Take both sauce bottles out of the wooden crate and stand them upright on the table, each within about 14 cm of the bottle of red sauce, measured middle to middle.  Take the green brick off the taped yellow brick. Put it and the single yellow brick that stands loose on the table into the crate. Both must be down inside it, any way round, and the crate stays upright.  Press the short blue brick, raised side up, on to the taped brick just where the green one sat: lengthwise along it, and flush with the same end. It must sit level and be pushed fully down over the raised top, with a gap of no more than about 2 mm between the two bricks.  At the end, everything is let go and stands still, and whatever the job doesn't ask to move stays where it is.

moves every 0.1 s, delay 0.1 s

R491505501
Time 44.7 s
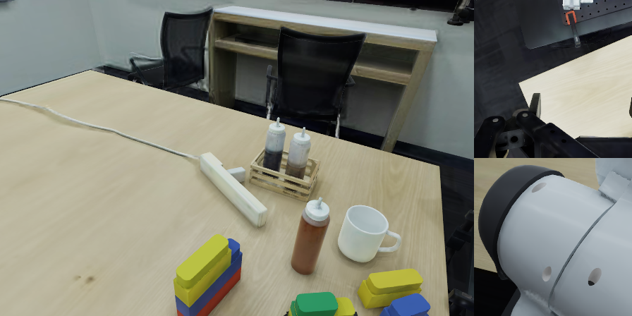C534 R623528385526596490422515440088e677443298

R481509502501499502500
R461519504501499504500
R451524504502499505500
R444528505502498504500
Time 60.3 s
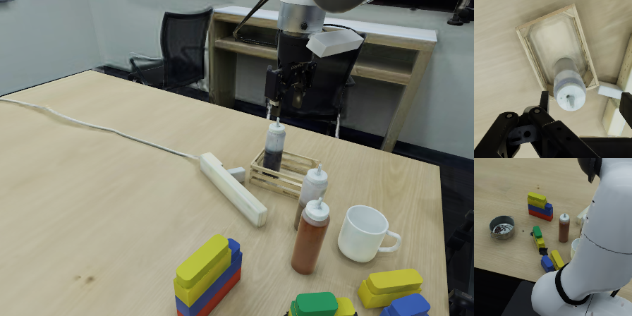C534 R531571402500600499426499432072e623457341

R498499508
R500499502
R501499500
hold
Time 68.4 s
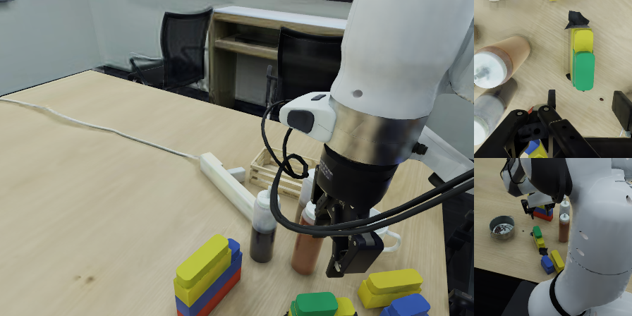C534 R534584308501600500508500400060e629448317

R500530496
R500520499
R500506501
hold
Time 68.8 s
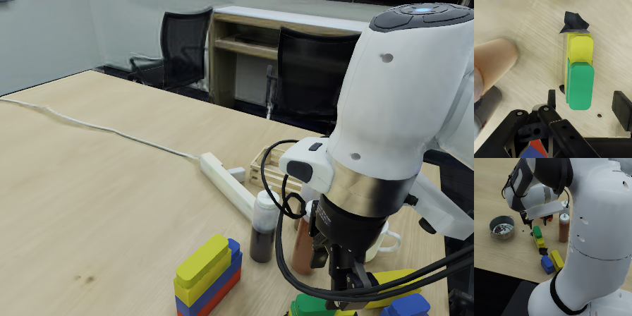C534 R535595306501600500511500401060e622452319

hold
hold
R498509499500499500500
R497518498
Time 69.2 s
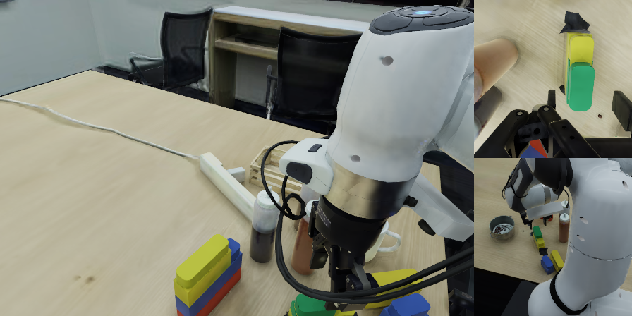C534 R535595306501600500512500401060e621452319

R497525498
R497525499
R498516500
R499511500
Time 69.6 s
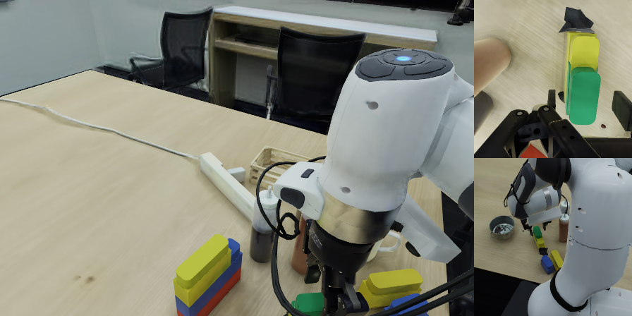C534 R535604306501600500512500401060e615456321

R499504501500500500460
R500502500500500500460
R499501500500500500460
R500501500500500500460
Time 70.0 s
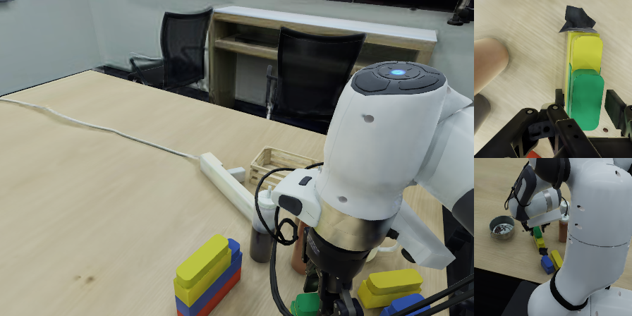C534 R534606306501600500512500401041e614457321

R500501500500500500464
R500500500500500500473
R500500501500500500477
R500500500500500500477
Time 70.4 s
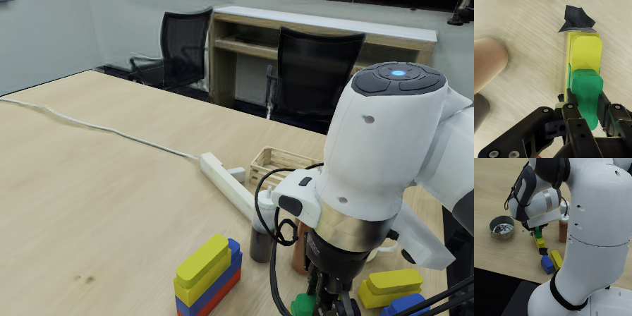C534 R534606306501600500512500401023e614457321

R500488500500500500477
R500477500
R500452502
R500436503500499500490
R504433512
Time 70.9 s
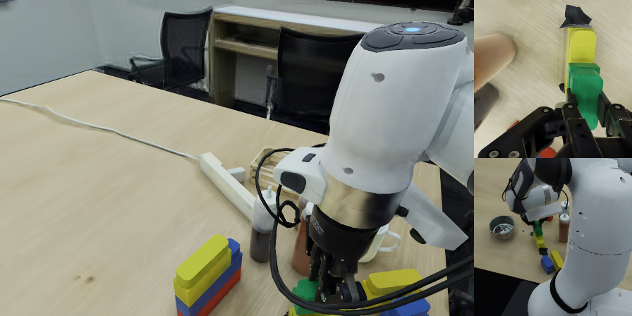C534 R534594306500600500512500401023e621452319

R506440518499498499490
R506453536
R507459545499498500490
R508472555
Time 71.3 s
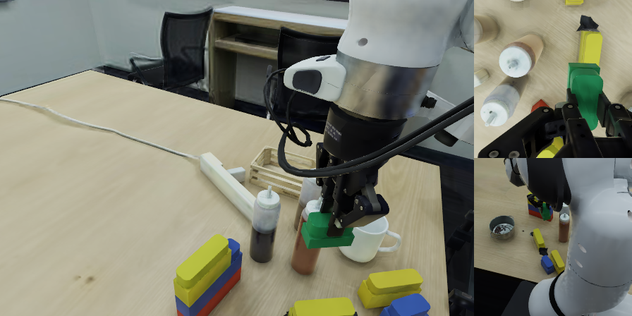C534 R535571318500600500514500401023e637445315

R508479558499498499490
R507489562
R506493563499498500490
R506500562
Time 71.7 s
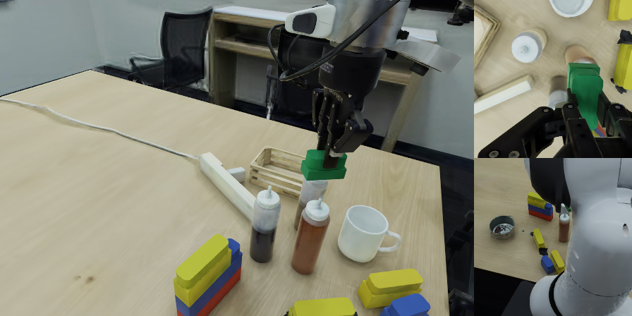C534 R538563344501600500516500401023e641444318

R506503561500498500490
R505509562
R505513562500498500490
R505523558
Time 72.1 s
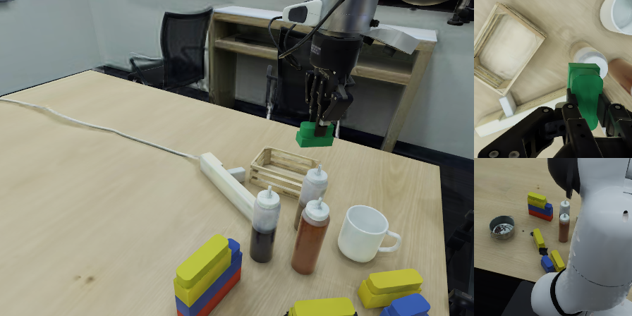C534 R540565370500600500518500402023e637446326

R504529555500498500490
R502542545500497500490
R501549538
R500550522
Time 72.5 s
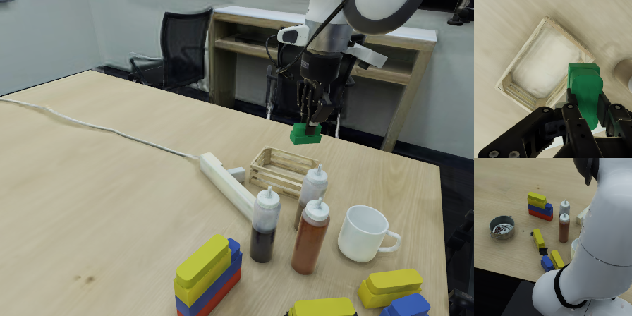C534 R543580392501600500520500402023e629452338

R499544512500498500490
R498529503
R498520502
R499507501
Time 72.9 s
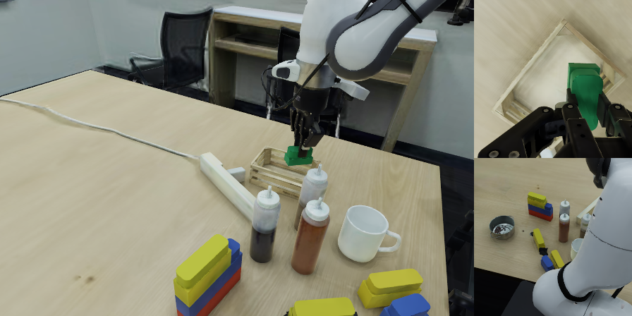C534 R543597397501600500522499403023e622460346

hold
R499498499
R500498499
hold
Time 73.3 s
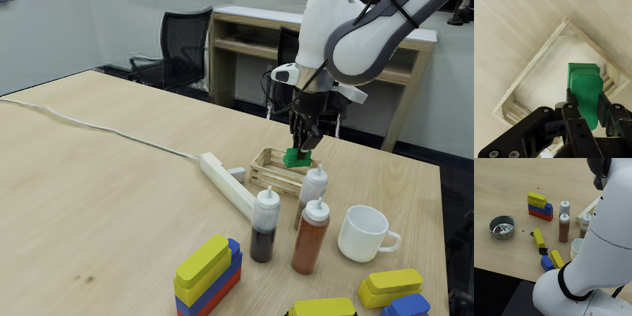C534 R543598397500600500522500403023e621461347

hold
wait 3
R500509500
R501519501
R500531501
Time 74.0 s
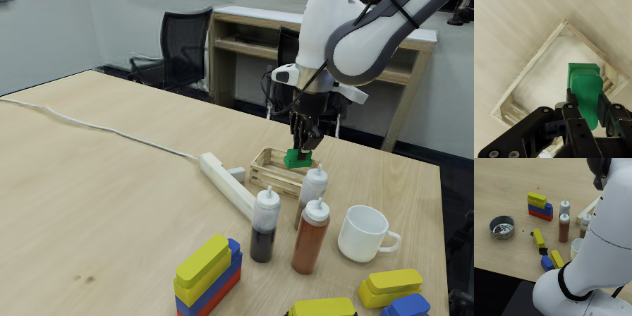C534 R543599397501600499522499403023e621461347

R499534502
R498528502
R498522502
R499514501
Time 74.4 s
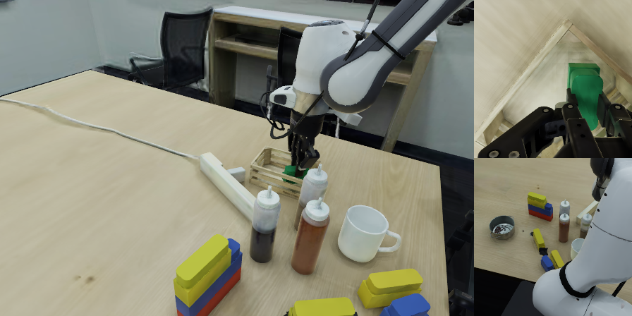C534 R543612397501600499522499403023e616467351

R499510501
R498504501
R498502501
R499501501
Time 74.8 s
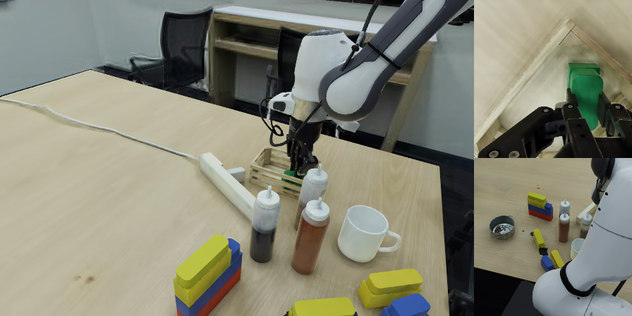C534 R543615397501600500522499403023e615469352

hold
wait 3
R499500500500500500515
R500499500500500500515
R500499500500500500515
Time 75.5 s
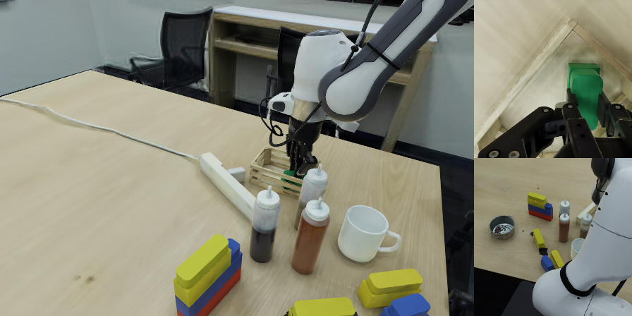C534 R543615397501600500522500403027e615469352

R500499500500500500507
hold
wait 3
R500489500
R500478500
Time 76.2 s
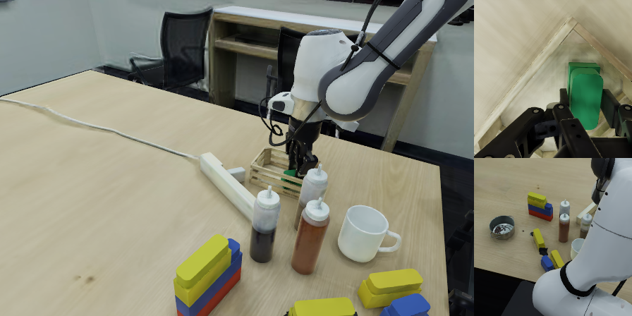C534 R543615397501600500522500403037e615468351

R504464497500505500500
R509460493499509500500
R521465482499515500540
R531471473500519500540
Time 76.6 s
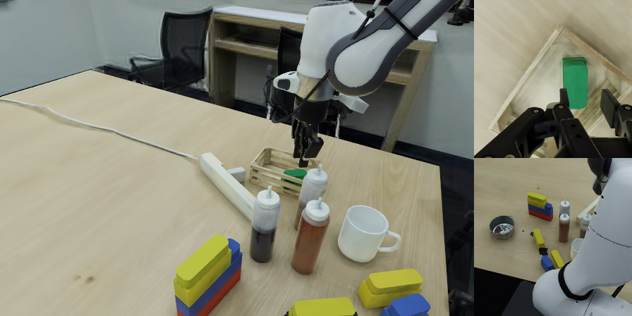C534 R545601396501600500512499401039e621460346

R538479459501522500540
R537482452501524501535
R531488445500524501526
R526491443500524501517
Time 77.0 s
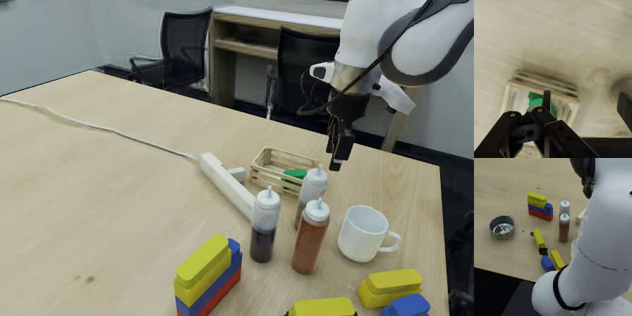C534 R560592379501600499479500402073e633449333

R517495439500524500508
R512496437500524500500
R507498437500525501500
R505499437501525501500
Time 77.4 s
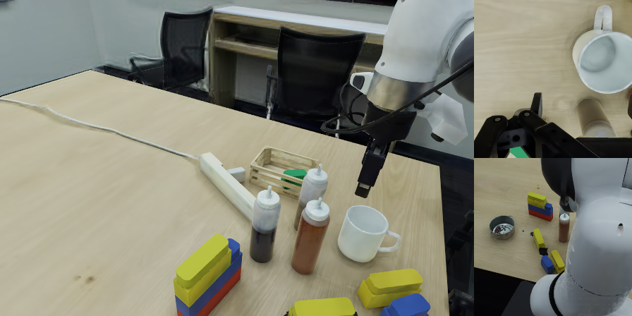C534 R567589354501600499446500416086e644443320

R504501436501524501500
R504503436500524500500
R505507439500524501500
R506510440500524500500
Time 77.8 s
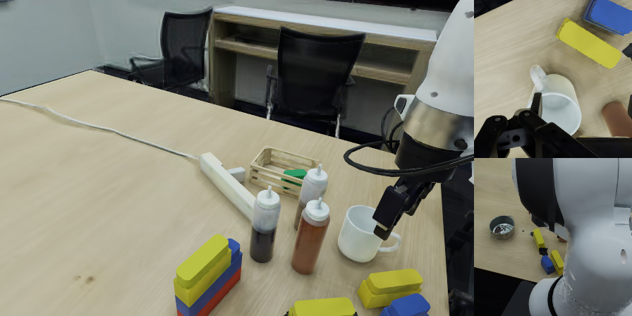C534 R569590328501600500419500441086e649442312

R508517451500521501500
R508521461500517501500
R504522481500510501500
R500519491500504500500
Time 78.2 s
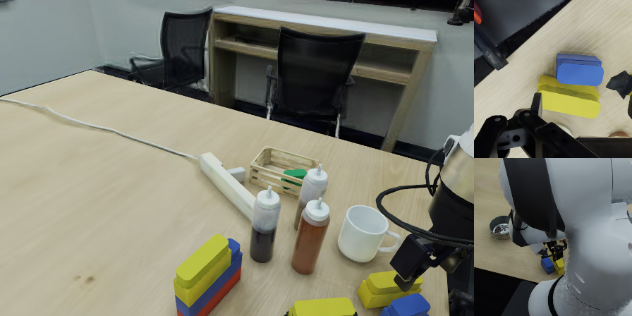C534 R573597309500600500406500465086e647442309

R498509501
R498503500
R499498499
hold
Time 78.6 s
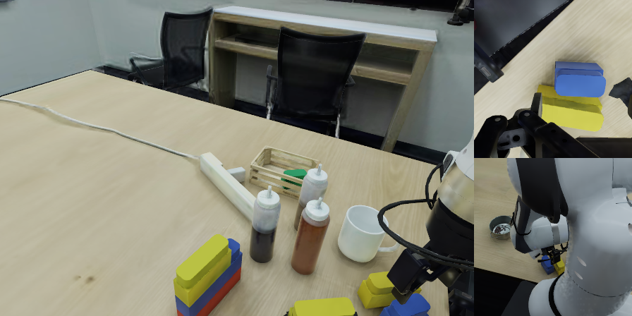C534 R573601308500600500405500467086e641443311

hold
hold
hold
R500508500
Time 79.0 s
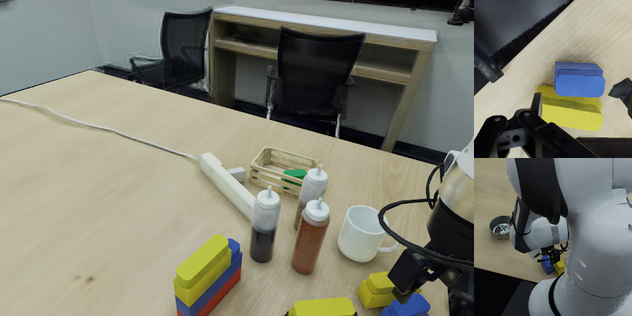C534 R573600308500600500405500468086e641444312

R500516500
R499527501499501500500
R498531502
R497527501
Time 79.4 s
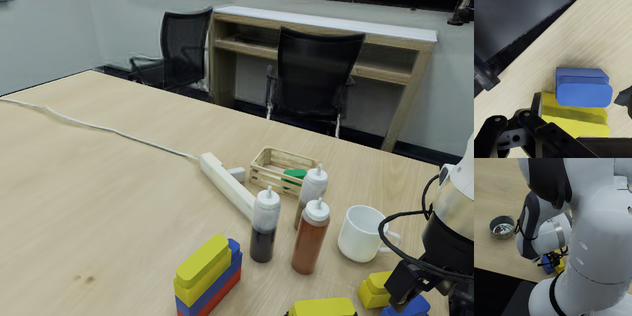C534 R574607308500600499405500468086e634446316

R498522499
R498513500
R499509501
R499505501501501501460
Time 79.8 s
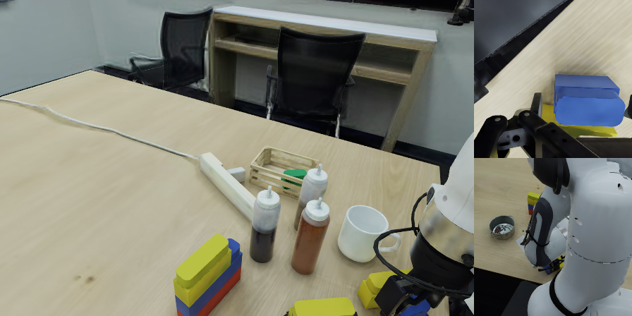C534 R573615308500600499405500468086e623451319

R499503500501501500460
R500502499500500500460
R499501501500500500460
R499501501500500500460
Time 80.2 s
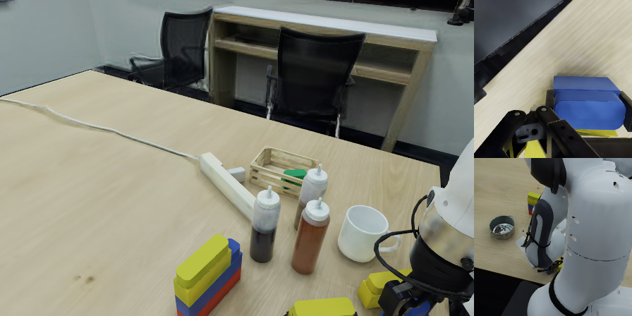C534 R573616308500600500405500469063e622452319

R500501500500500500460
R500501500500500500460
hold
R500491500
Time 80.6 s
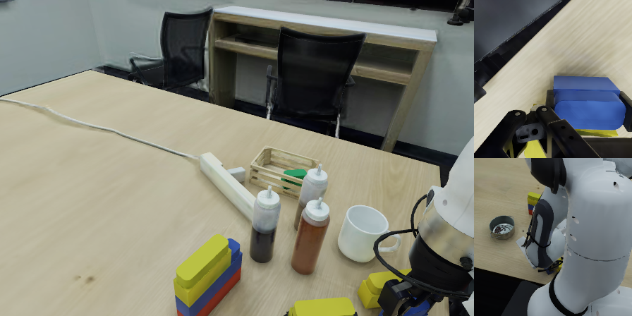C534 R573616308500600500405500469063e623451319

R500480500
R500460501500501500490
R501449501
R491456499500503499490
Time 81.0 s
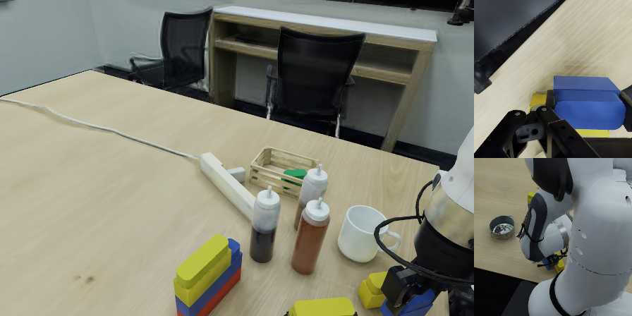C534 R572606309499600500405499470063e632447317

R481468497500504499490
R460485497499506499490
R447493499499507499490
R438499498500507499490
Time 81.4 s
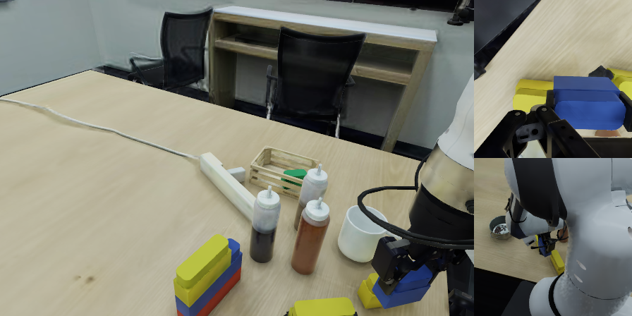C534 R561594307499600499403499477063e640444312

R438500499501507499490
R450503498501506500490
R460507497500505500490
R479511499
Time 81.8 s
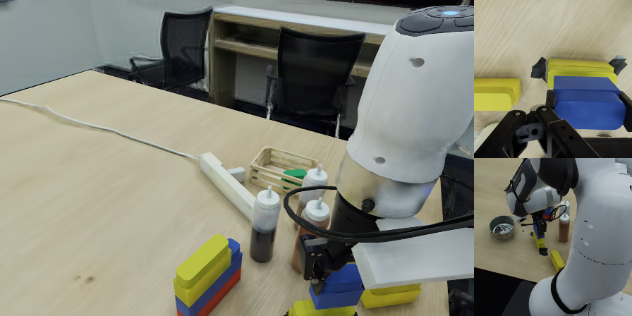C534 R538595306500600499401500486063e624451321

R491513500
R500507500
hold
R500498501
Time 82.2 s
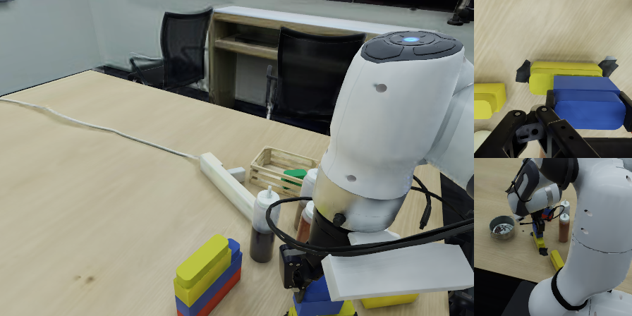C534 R534600306500600499401500488063e618454323

R500498501
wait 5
R500501499
R500503498
R500507499
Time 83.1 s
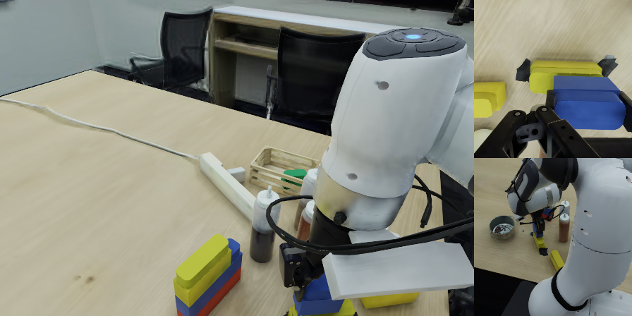C534 R534599306500600499401500488063e618454323

R499510500
R499512500
R498511500
R500512499
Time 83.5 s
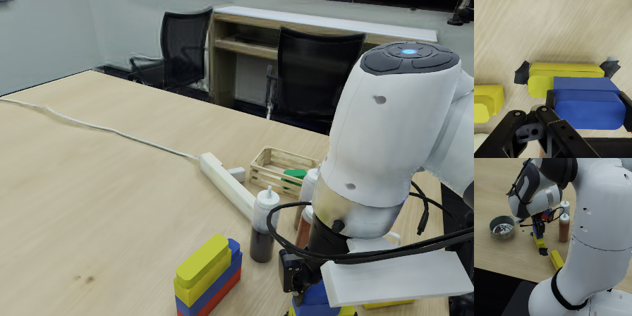C534 R534602305500600499401500487063e616456323

R500514501
R500512501
R500511501
R500507501
